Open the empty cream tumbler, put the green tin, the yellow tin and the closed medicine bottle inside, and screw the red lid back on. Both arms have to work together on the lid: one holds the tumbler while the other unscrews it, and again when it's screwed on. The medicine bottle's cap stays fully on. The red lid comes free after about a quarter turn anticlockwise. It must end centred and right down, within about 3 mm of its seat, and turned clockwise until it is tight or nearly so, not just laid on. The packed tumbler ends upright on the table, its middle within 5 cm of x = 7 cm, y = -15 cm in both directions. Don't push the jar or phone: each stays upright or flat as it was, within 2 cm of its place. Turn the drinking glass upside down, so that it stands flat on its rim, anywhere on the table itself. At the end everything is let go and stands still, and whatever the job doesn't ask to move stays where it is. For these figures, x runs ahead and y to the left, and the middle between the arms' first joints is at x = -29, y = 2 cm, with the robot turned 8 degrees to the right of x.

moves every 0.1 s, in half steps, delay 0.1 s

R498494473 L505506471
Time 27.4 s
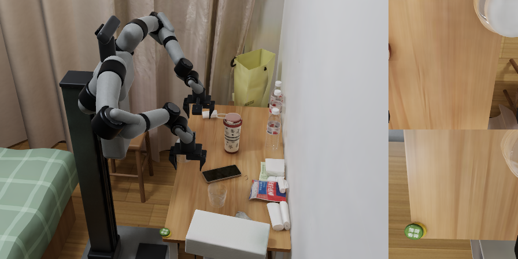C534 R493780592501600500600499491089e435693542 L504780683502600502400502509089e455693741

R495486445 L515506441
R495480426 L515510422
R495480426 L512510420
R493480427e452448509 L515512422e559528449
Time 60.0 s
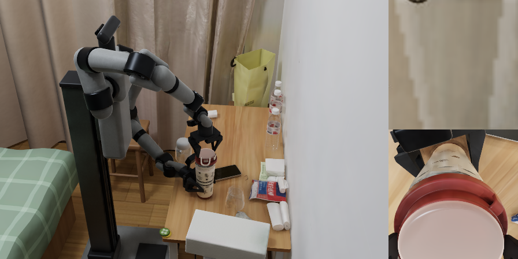C534 R510776612503600498586498551072e456663577 L514814607574500433433499426070e422776689

R499496503
R499498503
R499498503
R499496503
R499496503
hold
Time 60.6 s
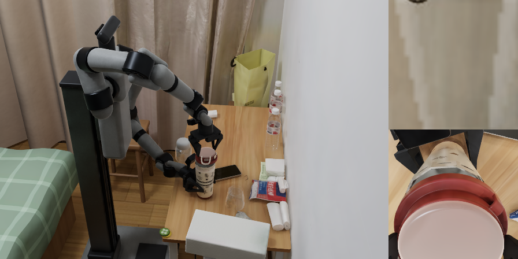C534 R510775612503600498586498551072e455662577 L514814607574500433433499426070e422776689

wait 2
R495490472
R490480444500502500490
R494480437
R492486435500506500490e462500460
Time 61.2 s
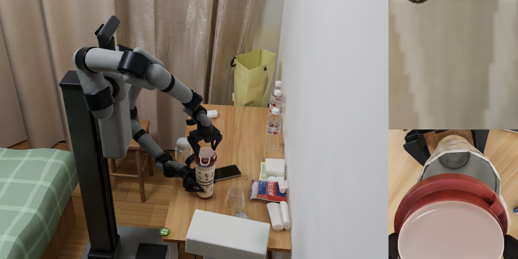C534 R509772606503600499586498550072e451661574 L514814607574500433433499426070e422776689

R489490432e460506454
R488494437
R488506437501506502490 L501488502510508505490
R487516433 L501476504520516510490
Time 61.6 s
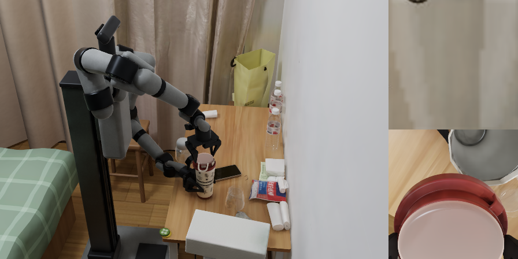C534 R508770596503600499587497549072e444661567 L514814607574500433433499426070e422776689

R492514435e476518466 L502474508519516507490
R491528438500506500490e483528461 L504466507518516505490e505490542
R490542442501506502490 L503462503520518508490e512488544
R487544452 L505458503514514504490
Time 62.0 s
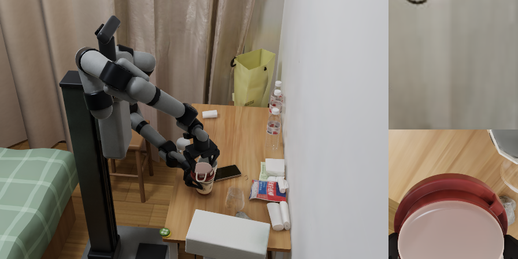C534 R505774583503600499588498547072e441664561 L514812609565520427425505434070e422774699

R493550458500504500490 L507460510516516505490
R494560462502504499490e511540475 L505464515520518508490
R492558467e509540476 L509460514516516505490
R489562472501506502490 L511462515516516505490
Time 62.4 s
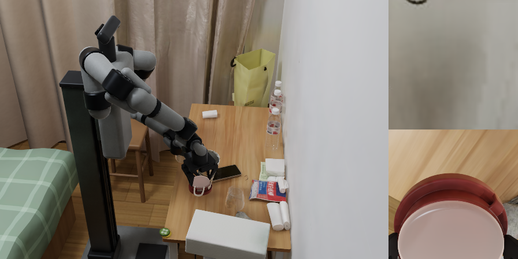C534 R503784576501600499589499546072e443670558 L515807612556534424418508443070e426771708

R498566475 L506462519520518508490
R500560481500504500490 L510460518516516505490
R499564490 L511466520516516505490
R503568491502504499490e524552490 L510474526520518508490
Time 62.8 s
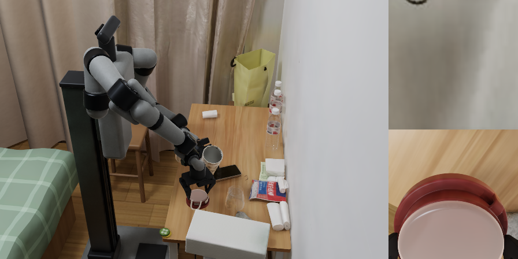C534 R502795571500600500591500543072e446677556 L516802617545547424412509454070e434767715

R501562491e520548489 L512474525516516505490
R492568494501504502490 L516478529516516503490
R497574490 L516486537519516507490
R502564499500502500490 L518486536518514505490e552452532
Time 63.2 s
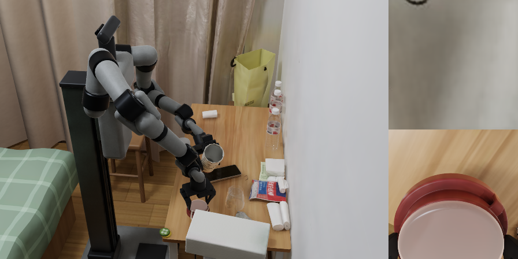C534 R502808569500600500592500540072e451686555 L516801622532560427406508466070e442761721

R499554504 L522492543521516506490e557444534
R503552501 L522504554526522510490
R504542499 L521510560526522510490
R499530503 L521506552523518507490
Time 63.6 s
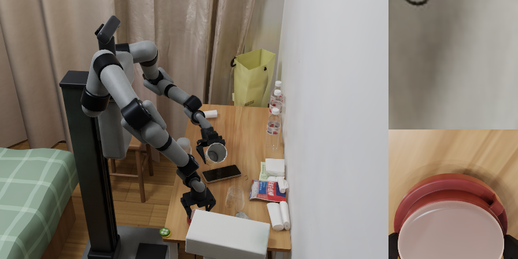C534 R502818569499600500592500539072e455694555 L520802633518573435402505479070e452751726

R504518501 L515504539519514507490
R508510498 L511498520509508503490
R506506498 L512496517507508502490
R504506499 L508500518509508503490
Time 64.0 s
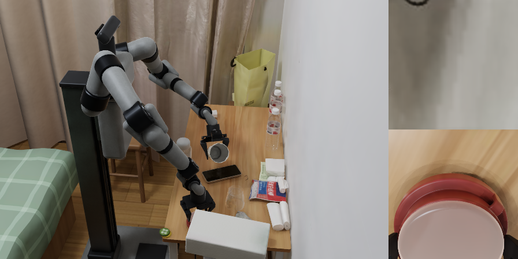C534 R502821570499600500592501539072e456697556 L522804640509581442401502487071e457744729

R504506499 L512496517509508501490
R504506499 L511494513506506500490
R504506499 L508496512506506500490
R506504498 L505498509504506501490
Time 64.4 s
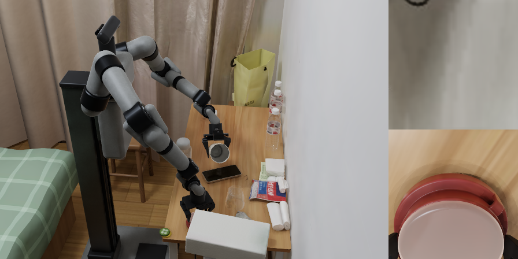C534 R501822570499600500592501540072e456697556 L523805644505584446400500492071e460742729

R506504498 L507496508504506501490
R506504498 L507494508504504501490
R506504498 L506494506504504501490
R502504499 L506496506
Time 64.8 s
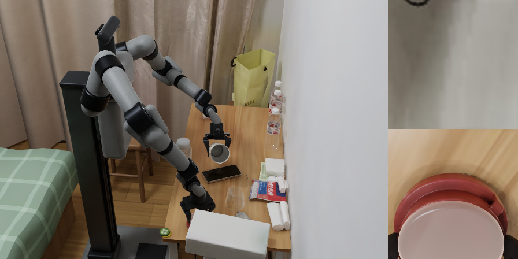C534 R502822569499600500592500540072e456698556 L523806646502586449400499494071e461740729

L505496503
L504494499
L504494499
L504494499
L503494497
L504494499
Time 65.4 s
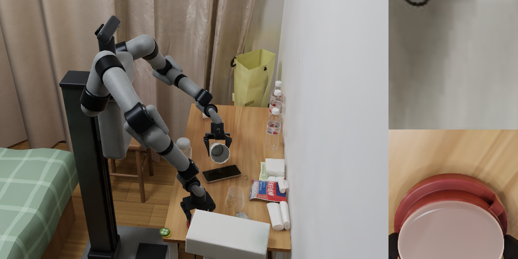C534 R502823569500600500592500540072e456698556 L524806646501587450400498495071e461739729

L502496499
hold
hold
hold
R500500500500500500519
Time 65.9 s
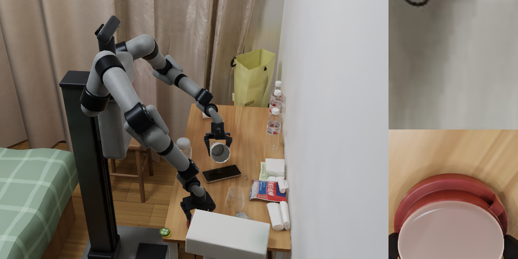C534 R502823569500600500592500540072e456698556 L524805646501587450400499495071e462739729

R500500500500500500519
R500500500500500500517
hold
hold
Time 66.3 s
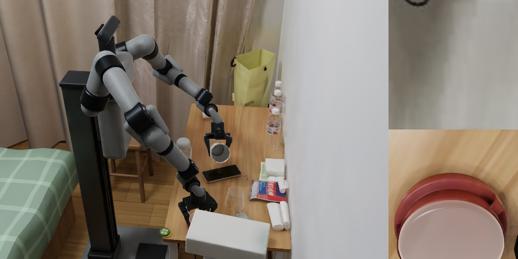C534 R502823569500600500592500540089e456698556 L524805646501587450400499495071e462739729

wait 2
R497470499
R493438498
R470438486500510500500
R446458469498522501500
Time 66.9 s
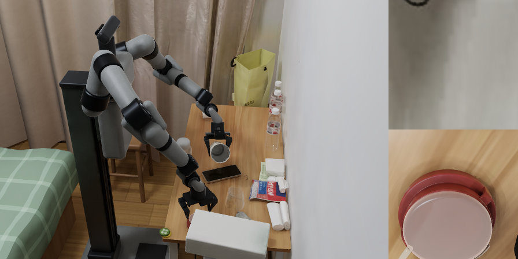C534 R502816570502600501592498540089e454693555 L524805646501587450400499495071e462739729

R445482473499518503500
R447488479501516502500
R446484477502520499500
R446490484503516501500
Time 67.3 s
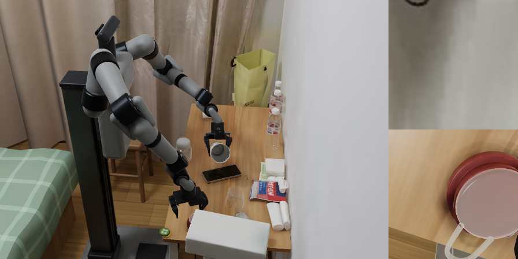C534 R493812565501600499596500529089e447687552 L524805646501587450400499495071e462739729

R443500472500518500473e453496477
R440504477500520500473e448500477
R443508485501516502485
R448514481501516502500
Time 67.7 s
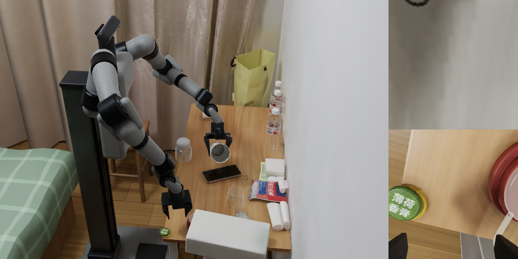C534 R483811561501600500599499517060e439686548 L524805646501587450400499495071e462739729

R456514487503516501500
R455516491503514501500
R459514490501512502500
R474516498501506502500
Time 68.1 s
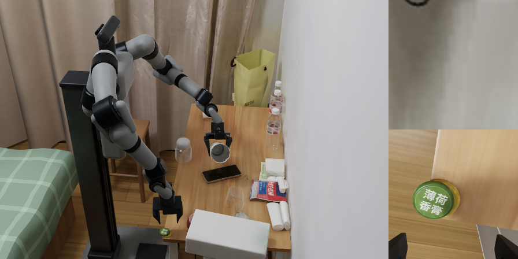C534 R475814556502600499600498507061e435686546 L524805646501587450400499495071e462739729

R486518502e493518492
R489520504e495518491
R488516502
R486514502
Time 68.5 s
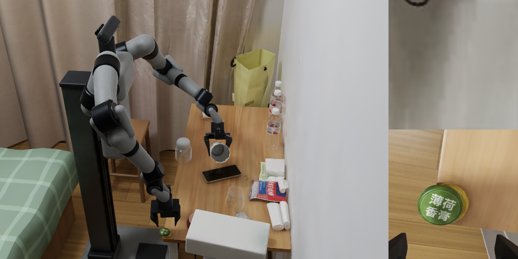C534 R472817556502600499600498505061e434689545 L524805646501587450400499495071e462739729

R492510502
R497510499
R501510502
R501508502
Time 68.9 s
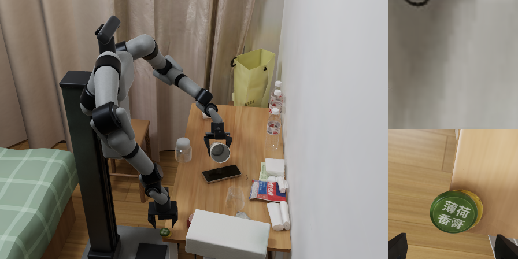C534 R470820556501600499600500504061e434691545 L524805646501587450400499495071e462739729

R500504500
hold
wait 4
R504508505502500499509
R509514508500500500509
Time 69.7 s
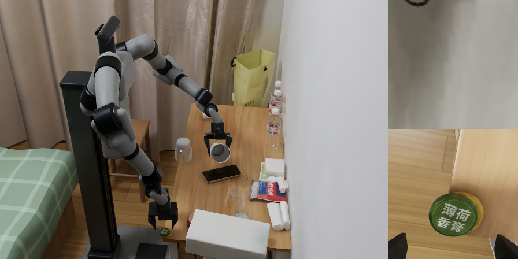C534 R471821556501600499600499504063e435692545 L524805646501587450400499495071e462739729

R506518506501500502506
R502520506
R498522501
R497524503
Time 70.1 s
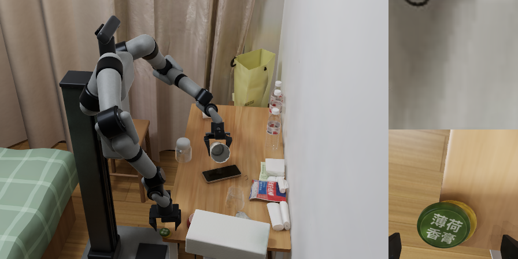C534 R472824556501600499600500504069e437695545 L524805646501587450400499495071e462739729

R499522503
R499522503
R497514503502500499460
R497506505502500499460
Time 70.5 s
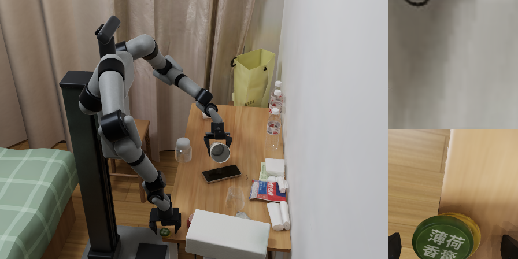C534 R472828556501600499600500504063e439698545 L524805646501587450400499495071e462739729

R499500503500500500460
R498500501500500500461
R499500503501500502461
R499500503501500502461
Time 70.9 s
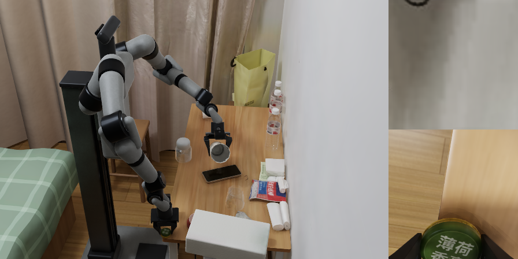C534 R472829557501600500600499505040e439698545 L524805646501587450400499495071e462739729

R510468518511500501490
R521436533521502501490
R544418547525502500490
R559420553523500501490
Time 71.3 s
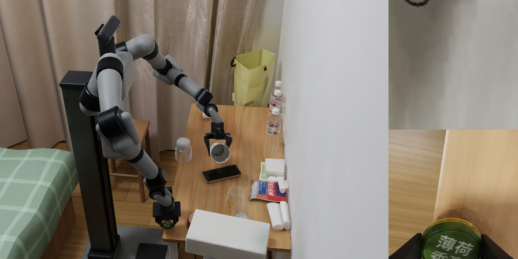C534 R475822562500600510600500504040e437694545 L524805646501587450400499495071e462739729

R563424566525498500490
R563428572527500500490
R560436569526500502490
R558440570526498502490
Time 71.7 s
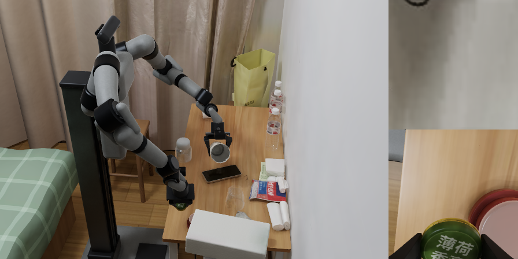C534 R488807575500596527600499503040e437688546 L524805646501587450400499495071e462739729

R552452563523498501490
R545462555519498500490
R537470545516498503490
R537470545516498503490
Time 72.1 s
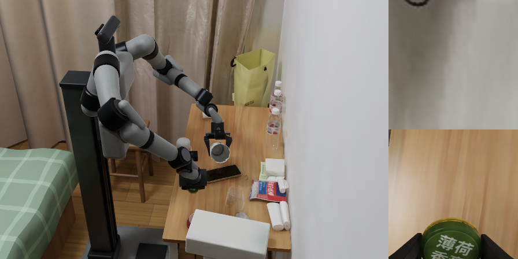C534 R499797587500591542600499503040e439688547 L524805646501587450400499495071e462739729

R539468548518500503490
R536470545518500503490
R537472545517498501490
R539472548520498502490
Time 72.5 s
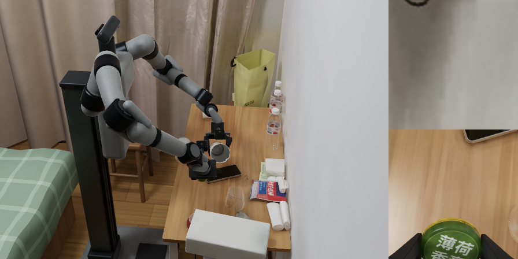C534 R507790596500585553600499503040e443690548 L524805646501587450400499495071e462739729

R536474547518498503490
R536478547518498503490
R539480550518498503490e525532505
R536484547517498501490e523532505
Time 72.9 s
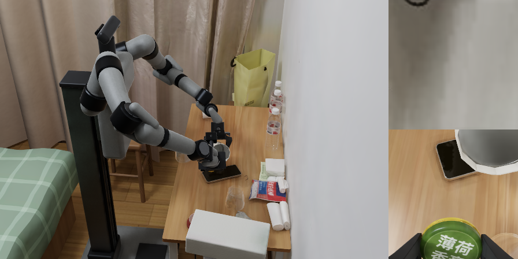C534 R516784606499577563600498503040e448693549 L524805646501587450400499495071e462739729

R530490549518498503490
R533494550520498504490
R532490547518498503490
R513504546509498501490
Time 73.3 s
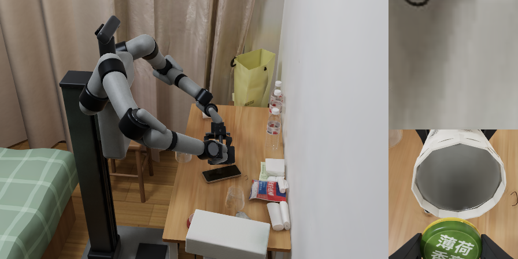C534 R525782615499569573600498503040e454700551 L524805646501587450400499495071e462739729

R500520540
R499520536
R498514520
R498514513
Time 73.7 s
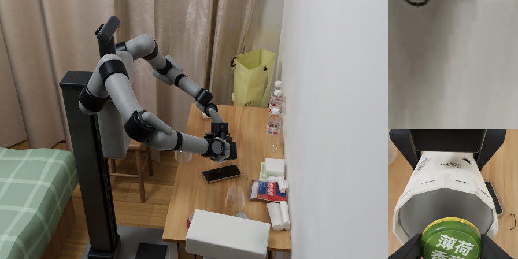C534 R526783623498566575600499503040e457703554 L524805646501587450400499495071e462739729

R498518513
R495518516
R494516513
R496512508
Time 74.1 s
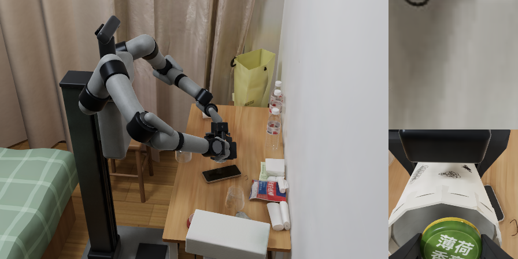C534 R526785626498566575600499503040e458705555 L524805646501587450400499495071e462739729

R496512508
R496512508
R496512506
R496512506
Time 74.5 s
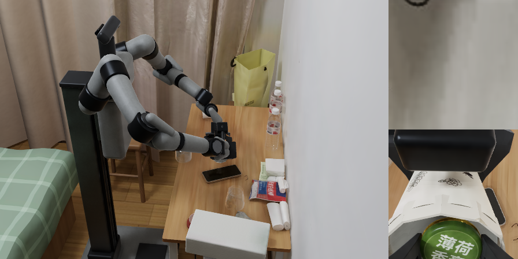C534 R526786628498566575600499503040e459706555 L524805646501587450400499495071e462739729

R497510503
R496508499
R497508497
R497506497
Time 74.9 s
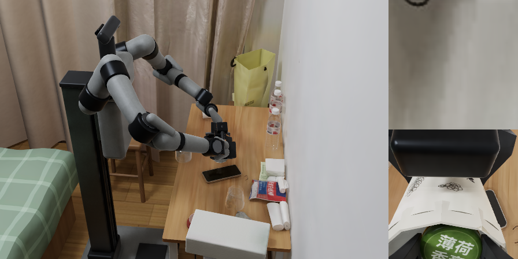C534 R526786629498566575600499503040e460706556 L524805646501587450400499495071e462739729

R497506497
R497506499
R499504498
hold
hold
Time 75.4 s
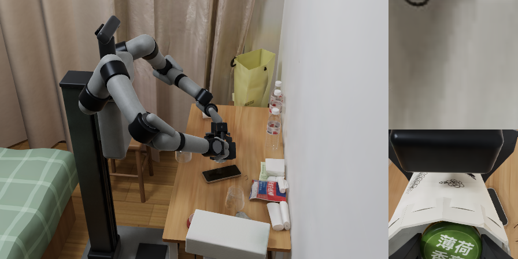C534 R526787629498567575600499503040e460706556 L524805646501587450400499495071e462739729

hold
R498502501500500500514
R498502501500500500508
R500500500500500500507
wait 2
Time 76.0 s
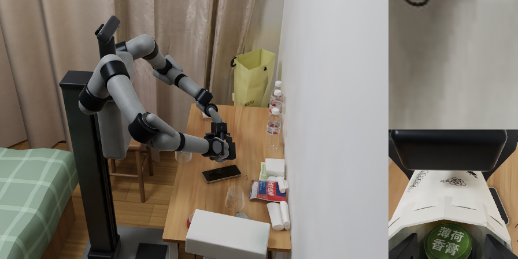C534 R525788629498567575600499503046e460706556 L524805646501587450400499495071e462739729

hold
R502484474
R504470448
R504464434
